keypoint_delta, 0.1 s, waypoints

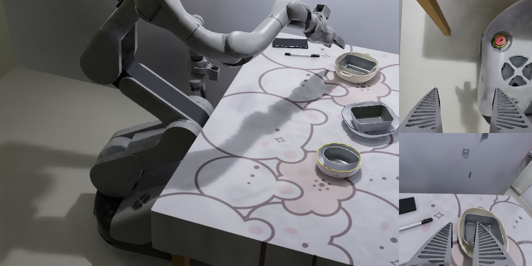R 523 1207 2097, 56 64 52, 79 -23 -57, 49. L 3 1628 2302, 5 100 -1, -27 0 -96, 119. Base. Camera 1330, 0 61 79, 100 0 0

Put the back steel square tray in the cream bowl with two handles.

R472489470494506498501504492 L501500499498500502497500502 B500500500
